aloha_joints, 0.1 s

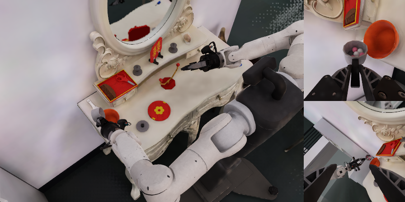R joints -13 -21 -17 -121 121 -7 30, 358 6 410, 32 94 9, 59 -12 -80, 74. L joints 66 8 -30 -106 -8 10 11, 464 459 269, 88 3 -48, -48 -7 -87, 16. Camera -124 614 1357, 41 -33 -85, -63 -77 0
[1.157, 0.142, -0.516, -1.858, -0.141, 0.183, 0.196, 0.19, -0.230, -0.367, -0.304, -2.111, 2.107, -0.114, 0.525, 0.90]

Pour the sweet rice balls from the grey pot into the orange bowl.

[1.186, 0.116, -0.485, -1.895, -0.049, 0.296, 0.302, 0.00, -0.230, -0.367, -0.304, -2.111, 2.107, -0.114, 0.525, 0.91]
